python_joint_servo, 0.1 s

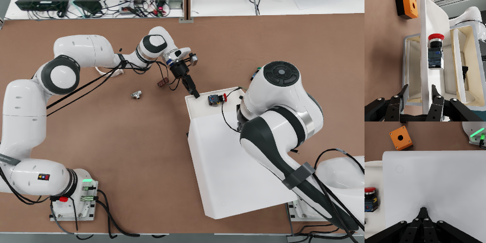R joints 3 -52 49 -142 37 100 108, 166 -183 305, 0 -1 -100, -97 -23 0, 1. L joints -6 65 -46 -76 -26 100 35, 373 -35 152, -80 -52 -30, -31 -7 95, 44. Camera -78 8 1035, 35 2 -94, 0 -100 -2
right.servo_j([0.058, -0.910, 0.847, -2.477, 0.646, 1.748, 1.890])
right.gripper.move(0.001)
left.servo_j([-0.104, 1.133, -0.795, -1.324, -0.456, 1.754, 0.604])
left.gripper.move(0.044)

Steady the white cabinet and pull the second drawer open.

right.servo_j([0.063, -0.919, 0.860, -2.512, 0.677, 1.772, 1.911])
right.gripper.move(0.000)
left.servo_j([-0.106, 1.128, -0.798, -1.315, -0.456, 1.747, 0.596])
